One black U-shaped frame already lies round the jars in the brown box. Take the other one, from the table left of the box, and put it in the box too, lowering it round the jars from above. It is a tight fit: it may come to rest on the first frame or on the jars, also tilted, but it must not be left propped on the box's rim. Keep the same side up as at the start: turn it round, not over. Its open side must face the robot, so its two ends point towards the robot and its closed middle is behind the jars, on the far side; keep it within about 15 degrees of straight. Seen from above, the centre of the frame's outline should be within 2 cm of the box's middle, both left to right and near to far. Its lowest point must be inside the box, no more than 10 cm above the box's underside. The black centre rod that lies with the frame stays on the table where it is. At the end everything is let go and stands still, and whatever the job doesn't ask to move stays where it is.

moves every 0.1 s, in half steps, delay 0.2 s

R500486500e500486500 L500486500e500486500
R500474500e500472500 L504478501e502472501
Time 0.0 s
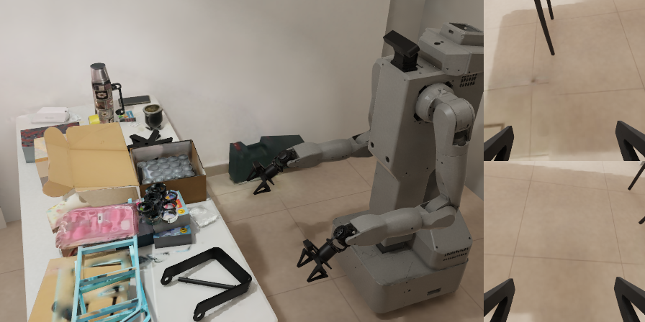C535 R515879734423560479466488593089e661850777 L564883600428562469470513594089e705850657 E500531

R501462498e500460500 L504466501e501460503
R501456498e500454500 L504460501e501454503
R500456500e500454500 L502458501e502454501
R502456501e501454498 L501458503e501454503
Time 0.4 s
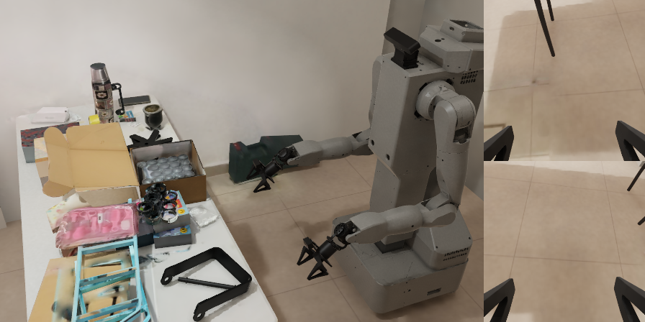C535 R515875734423560479466488593089e661847777 L564879600428562468470513594089e705847657 E500531

R503456499e501454498 L504458501e501454503
R500456500e500454500 L504458501e502454501
R500456500e500454500 L504460501e502454501
R500454500e500454500 L504460501e501454503
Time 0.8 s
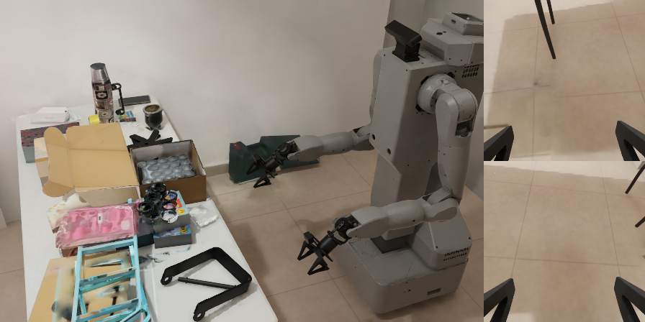C535 R515868734423560480466488593089e661840777 L564872600428562468470513594089e705840657 E500531

R500454500e500454500 L504460501e501454503
R500454500e500454500 L503460503e501454503
R500454500e500454500 L503460503e501454503
R500456500e500454500 L501458503e502454501
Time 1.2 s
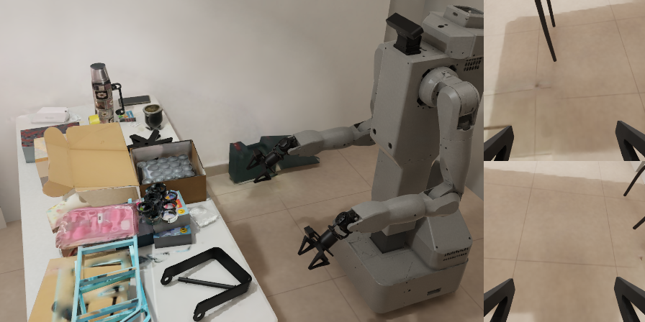C535 R515861734423560480466488593089e661833777 L564865600428562468470513594089e705833657 E500531

R500454500e500454500 L502456501e500452500
R500454500e500452500 L502456501e500452500
R502454501e502454501 L502456501e500454500
R500454500e500454500 L500456500e500454500
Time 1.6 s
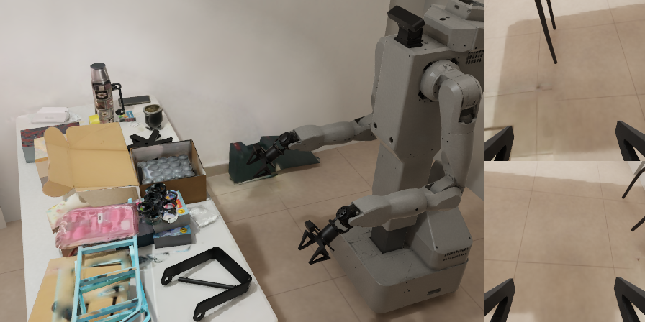C535 R515854734423560480466488593089e661826777 L564858600428562468470513594089e705826657 E500531

R500454500e500454500 L500456500e500454500
R500454500e500454500 L502456501e499454502
R500454500e500454500 L502454501e502454501
R500454500e500454500 L500454500e500454500
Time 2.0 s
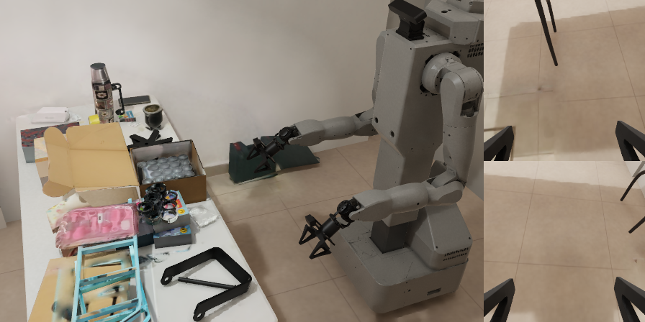C535 R515847734423560480466488593089e661819777 L564851600428562468470513594089e705819657 E500531

R500454500e500454500 L500456500e500454500
R500454500e500454500 L502456501e500454500
R500454500e500454500 L502456501e502454501
R500454500e500454500 L502456501e502454501
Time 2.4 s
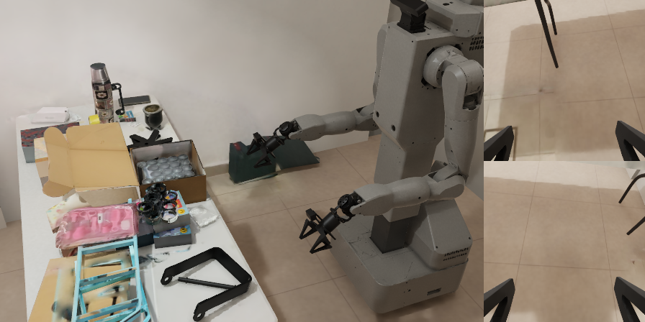C535 R515840734423560480466488593089e661812777 L564844600428562468470513594089e705812657 E500531

R500454500e500454500 L500456500e500454500
R500454500e500454500 L500456500e500454500
R500454500e500452500 L500454500e500452500
R500454500e500452500 L502454501e502452501
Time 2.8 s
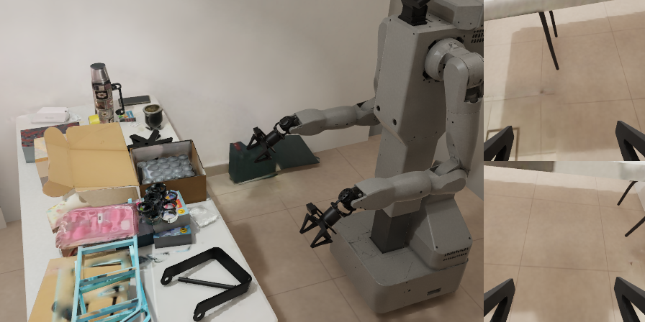C535 R515833734423560480466488593089e661805777 L564837600428562468470513594089e705805657 E500531

R500454500e500454500 L502454501e502454501
R500454500e500454500 L499454502e499454502
R500454500e500454500 L500454500e500454500
R500454500e500454500 L500454500e500454500
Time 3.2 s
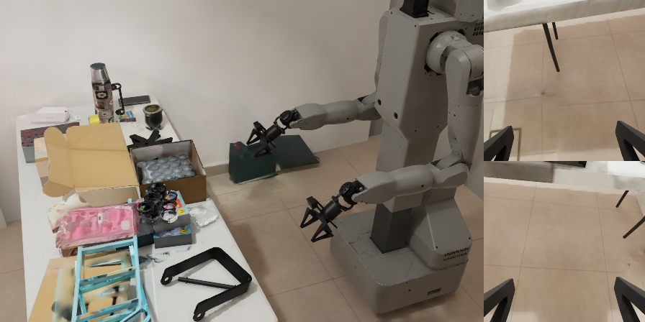C535 R515826734423560480466488593089e661798777 L564830600428562468470513594089e705798657 E500531

R500454500e500454500 L500456500e500454500
R500454500e500454500 L499456502e499454502
R500452500e500454500 L501454503e501454503
R500454500e500454500 L502454501e502454501
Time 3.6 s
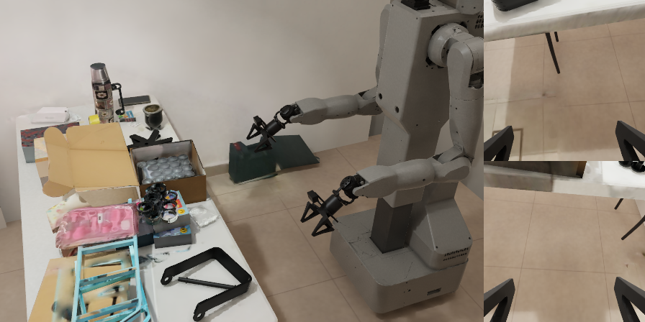C535 R515819734423560480466488593089e661791777 L564823600428562468470513594089e705791657 E500531

R500454500e500454500 L500454500e500454500
R500454500e500454500 L500454500e500454500
R500454500e500454500 L500454500e500454500
R502454501e502454501 L499454502e500454500
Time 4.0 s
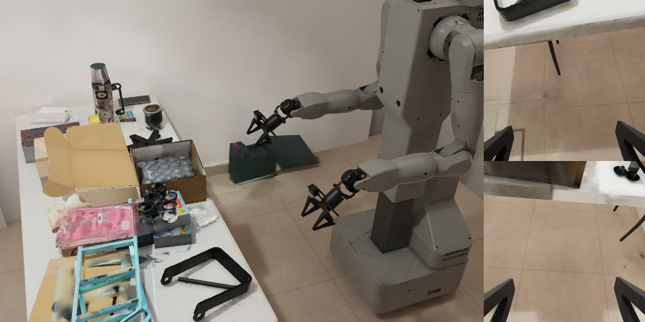C535 R515812734423560480466488593089e661784777 L564816600428562468470513594089e705784657 E500531

R500454500e500454500 L499454502e499454502
R500454500e500452500 L502454501e500452500
R500454500e500452500 L502456501e502452501
R500454500e500454500 L500456500e500454500
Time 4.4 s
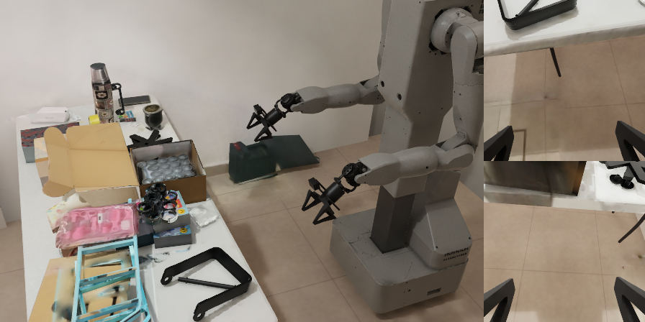C535 R515805734423560480466488593089e661777777 L564809600428562468470513594089e705777657 E500531

R500454500e500454500 L499454502e500454500
R500454500e500454500 L499454502e499454502
R500454500e500454500 L500454500e500454500
R500454500e500454500 L500452500e500454500
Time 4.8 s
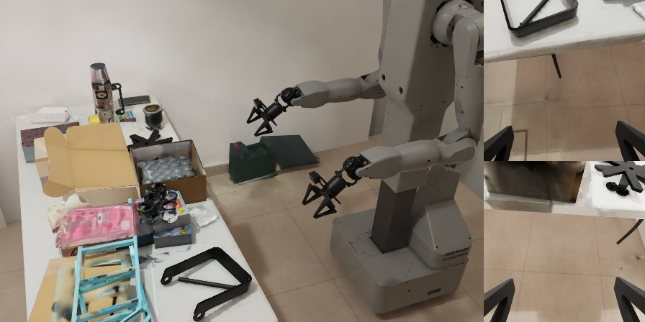C535 R515798734423560480466488593089e661770777 L564802600428562469470513594089e705770657 E500531

R500454500e500454500 L500454500e500454500
R500462500e500462500 L500462500e500462500
R500476500e500476500 L500476500e500476500
R500490500e500486500 L502490501e499486502
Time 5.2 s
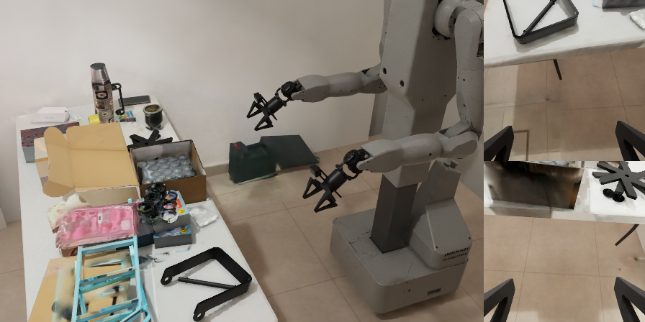C535 R515791734423560480466488593089e661763777 L564795600428562469470513594089e705763657 E500531

R502496501e500490500 L502496501e499490502
Re503490499 Le500490500
R500496500e501490498 L499496502e500490500
R500496500 L500496500
R500496500
hold
R500496500 L499496502
L500496500
R500496500 L500496500
R500496500
L500496500
L500496500
R500496500 L500496500
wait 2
L500496500
R510496508 L505496493
R520496516501500498500 L511498487501498498500
R541498534502500494500 L525500473504496495500
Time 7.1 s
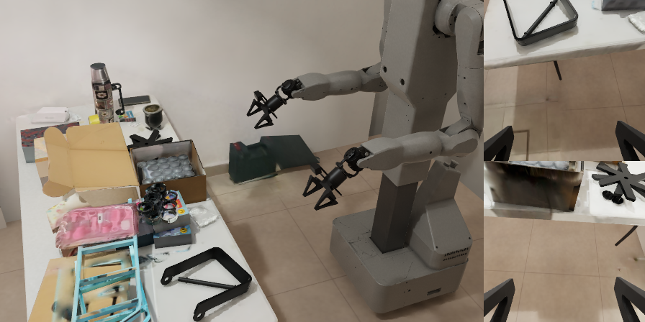C535 R516789733423560479465488593089e662762777 L564793600428562469470513594089e705762657 E500531

R557504548503500492500 L536500460505494493500
R567504557505500493500 L550502441505492491492
R570506559505500493500 L561502430506490489492
R571504557503500492500 L573504420507488486490
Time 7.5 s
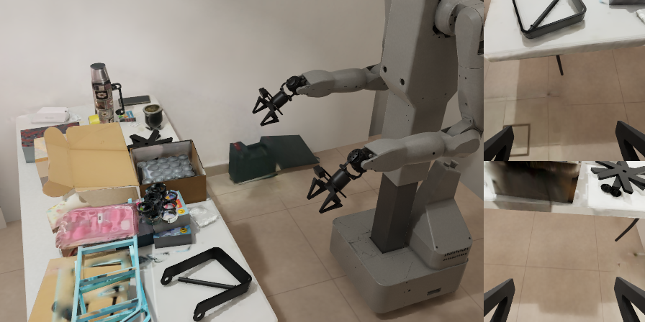C535 R523788739425563479465488593089e668761781 L569794595431565469467511594087e707761655 E500531

R569502556503500492500 L577504413507486486495
R569502556503500491500 L578502411509486486491
R570502554503500491500 L578504411511488487494
R571500557505500493500 L577504413511488487492
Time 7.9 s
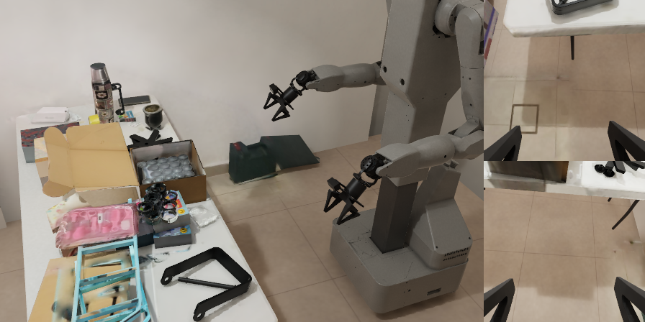C535 R536789749428567481464488593089e680759790 L583795579440573467460508591074e711760649 E500531

R571502557505500493500 L581504410510488484495
R574504556503500492500 L583508409510488484491e591428337
R572502555503500492500 L595508398513488481494e601408317
R570500554503500492500 L617508372514484477492e601388309
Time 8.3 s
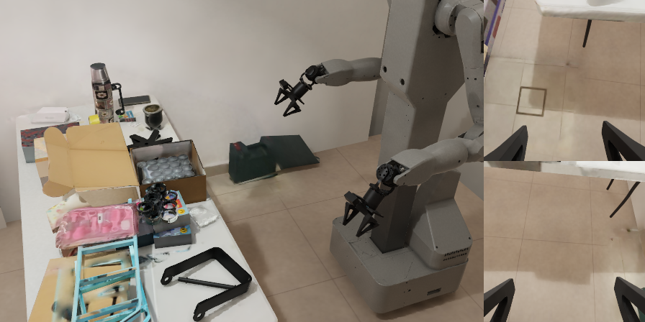C535 R549789760431570482464488593089e691755797 L595795564447578468453504588063e716757639 E500531

R570500554503500491500e558456552 L633508352517482476495e597376309
R572502555505500491500e558452552 L637506347518480474492e587372321
R571502557505498493500 L638504345518480474495e576370332
R569502556505500493500 L629504357517482476495e565376353
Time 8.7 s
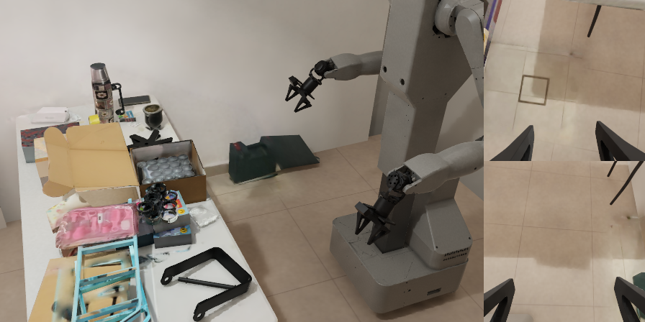C535 R562789770435574483464490593089e703749805 L604796554453583471450501586052e726749621 E500531

R567502551503500492500 L618500365514482479500e552384372
R551498535502500494500 L594496389510486484500e542398394
R537498528 L571494413507490487500e530412415
R519498513 L545492444501494492500e519440447
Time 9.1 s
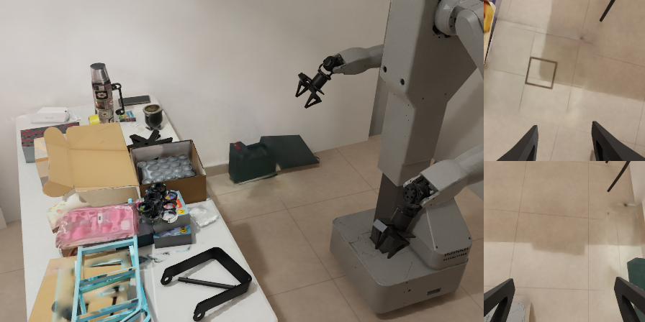C535 R575790781439578485463489592089e713741812 L618798540462589476444499583046e733737605 E500531

R505496504 L523494472
R498496499 L506498496
R498494499 L501506509
R497494501 L501504504
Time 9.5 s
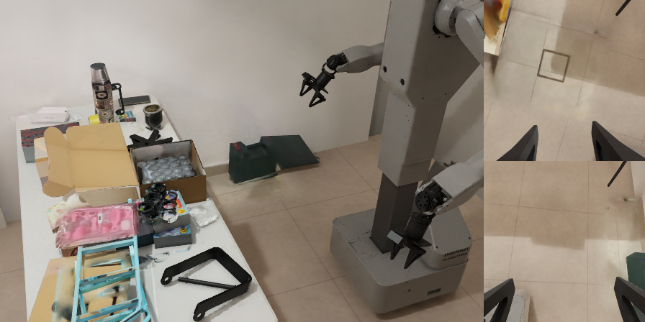C535 R579791783440579486463489592089e717738813 L625797529467591474441501581046e736727596 E500531

R498496499
hold
hold
R500496500
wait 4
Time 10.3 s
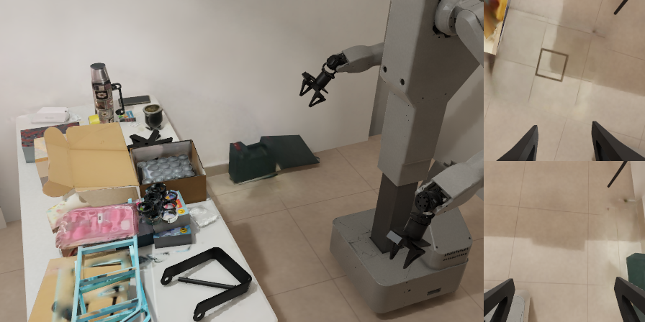C535 R579790783439578485463489592089e717738813 L625798530467591475441501581046e736727596 E500531

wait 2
B505499500
B510497500
B514496500
B518494500
L500496500 B519493500
B519493500
B519493500
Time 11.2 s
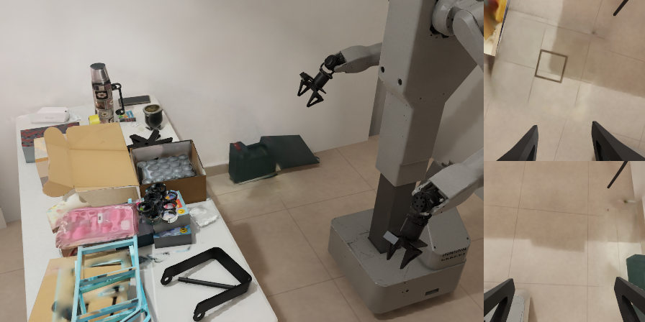C535 R576790782439578485463489592089e714738813 L622798530467591475441501581046e733727595 E500531

B519493500
B519493500
B519492500
B519492500
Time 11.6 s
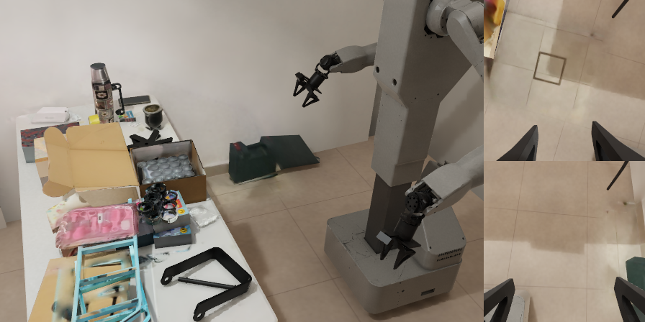C535 R571790782439578485463489592089e709738813 L617798530467591475441501581046e728727595 E500531

B519492500
B519493500
B519493500
B519493500
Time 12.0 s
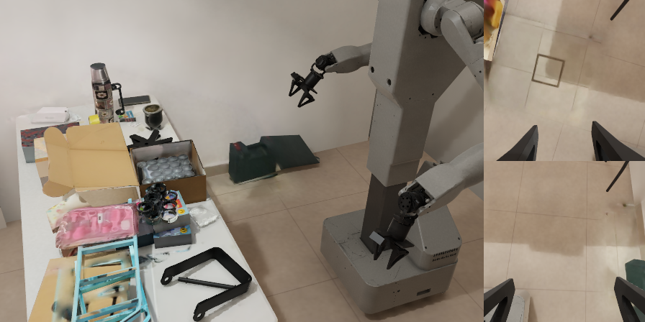C535 R565790782439578485463489592089e704738813 L612798530467591475441501581046e723727595 E500531

B519493500
B519492500
B519492500
B519492500
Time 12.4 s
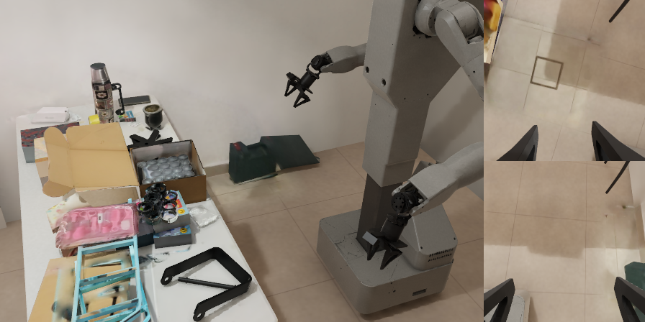C535 R560790782439578485463489592089e699738813 L607798529467591475441501581046e718727595 E500531

R499496502 B519493500
B519493500
B519493500
B518493500
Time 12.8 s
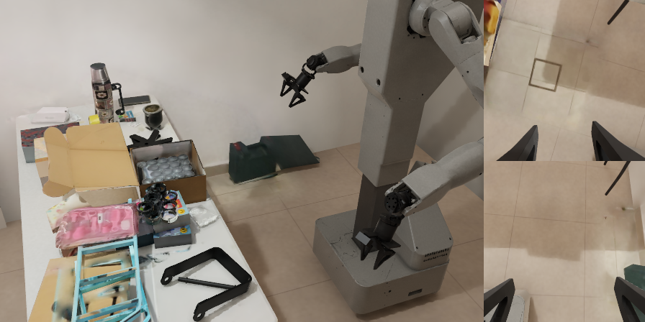C535 R555790782439578485463489592089e694738812 L602798529467591475441501581046e713727595 E500531

B518493500
B518493500
B519493500
B519493500
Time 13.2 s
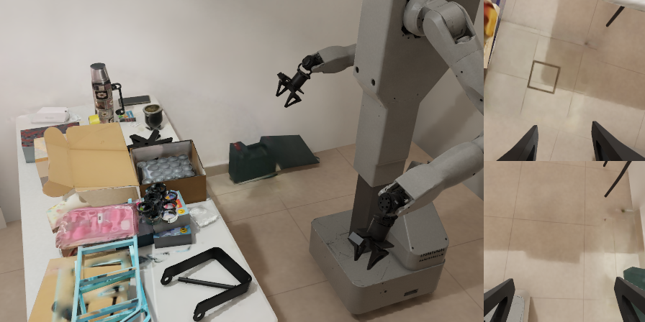C535 R550790782439578485463489592089e689738812 L597798529467591475441501581046e708727595 E500531

B519492500
B519492500
B519492500
B519493500
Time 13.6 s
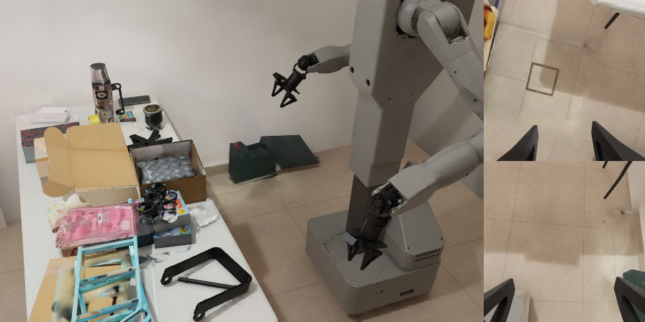C535 R545790782439578485463489592089e684738812 L592798529467591475441501581046e703727594 E500531

B519493500
B519493500
B519493500
B519493500
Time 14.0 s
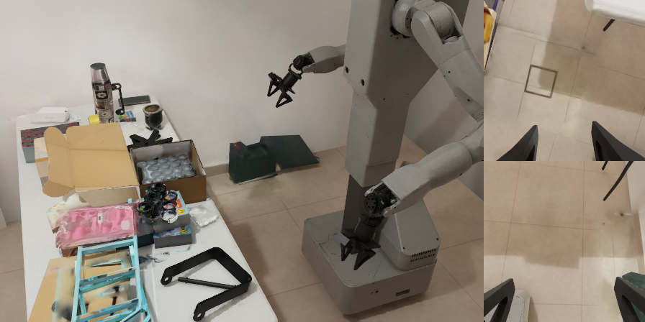C535 R540790781439578485463489592089e679738812 L587798529467591475441501581046e698727594 E500531

B519493500
B519492500
B519492500
B519492500
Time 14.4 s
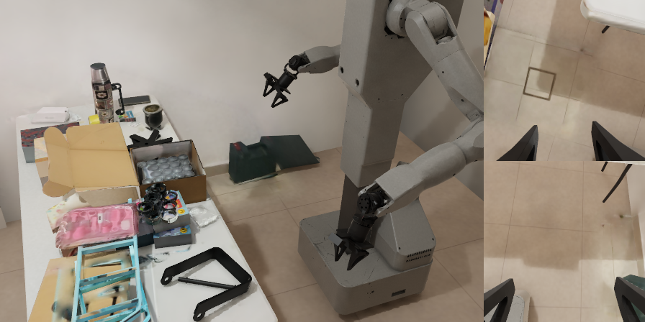C535 R535790781439578485463489592089e674738812 L582798528467591475441501581046e693727594 E500531

B519493500
B519493500
B519493500
B519493500
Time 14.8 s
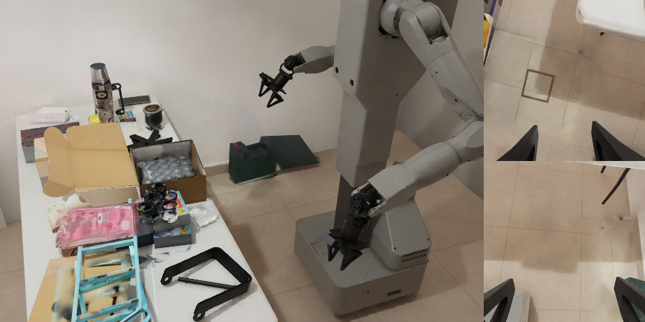C535 R530790781439578485463489592089e669738812 L577798528467591475441501581046e688727594 E500531

B519493500
B519493500
B519492500
B519492500
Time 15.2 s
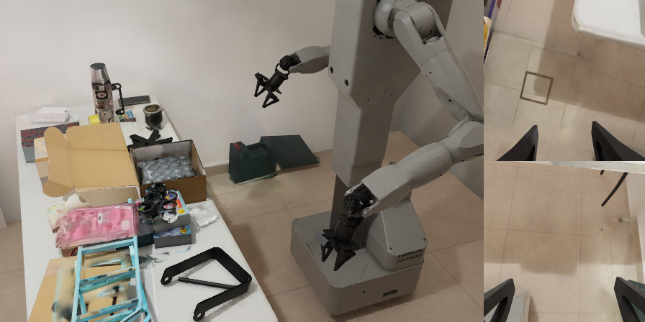C535 R525790781439578485463489592089e664738811 L572798528467591475441501581046e683727594 E500531

B519492500
B519493500
B519493500
B519493500
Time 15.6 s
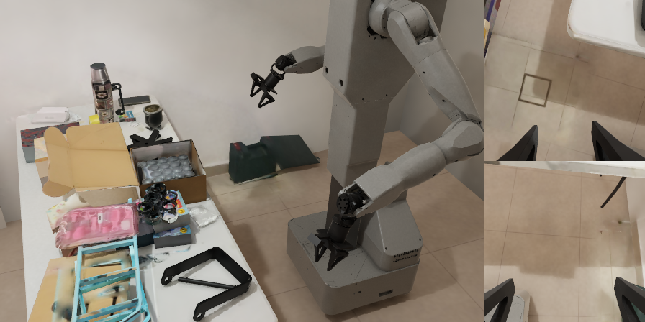C535 R520790781439578485463489592089e659738811 L566798528467591475441501581046e678727594 E500531

B519493500
B519493500
B519493501
B518492500
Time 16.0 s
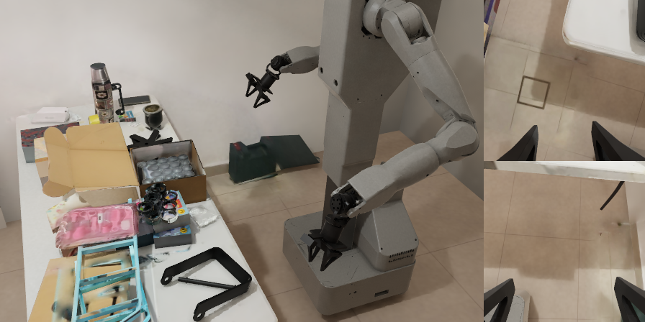C535 R515790781439578485463489592089e653738811 L561798528467591475441501581046e673727593 E500531

B518492500
B518492500
B519493500
B519493500
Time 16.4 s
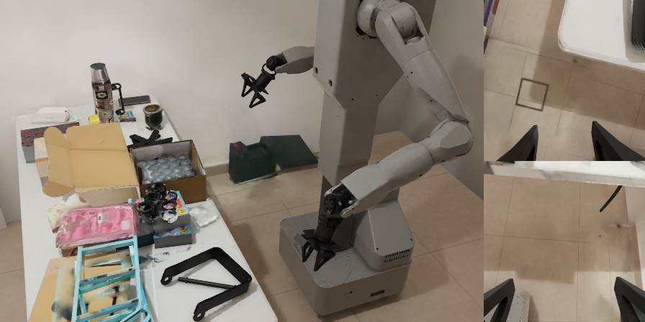C535 R510790781439578485463489592089e648738811 L557798528467591475441501581046e668727593 E500531

B519493500
B519493500
B519493500
B519493500
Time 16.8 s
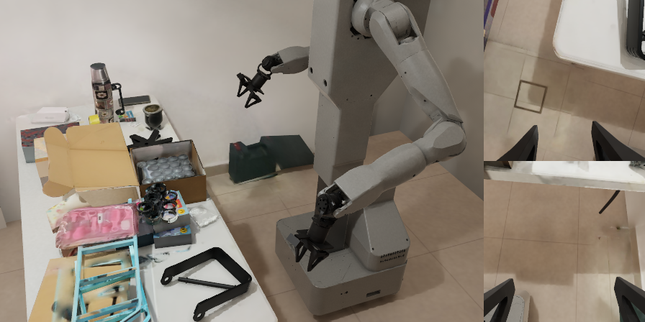C535 R505790780439578485463489592089e643738811 L551798527467591475441501581046e663727593 E500531

B519493500
B519492500
B519492500
B519492500
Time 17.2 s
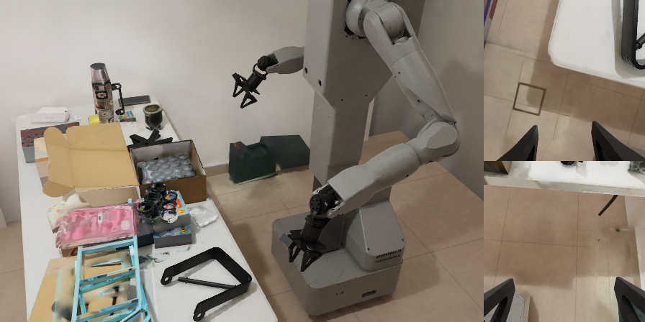C535 R500790780439578485463489592089e638738811 L546798527467591475441501581046e658727593 E500531

B519493500
B519493500
B519493500
B519493500
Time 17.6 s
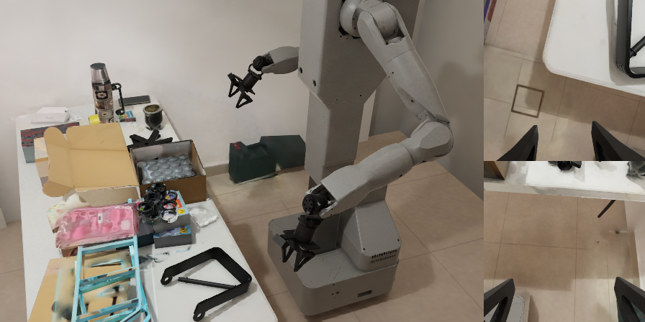C535 R495790780439578485463489592089e633738811 L541798527467591475441501581046e652727593 E500531

B519493500
B519493500
B519492500
B519492500
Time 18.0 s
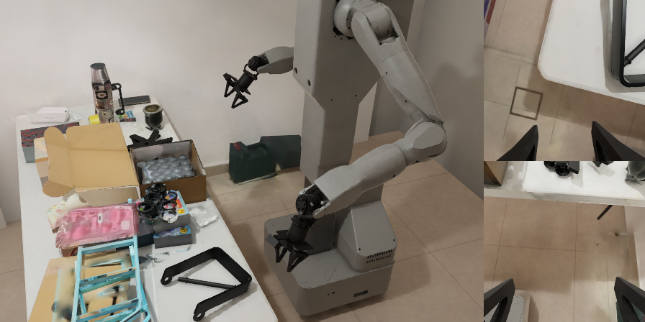C535 R490790780439578485463489592089e628738810 L536798527467591475441501581046e647727593 E500531

B519492500
B519493500
B519493500
B519493500
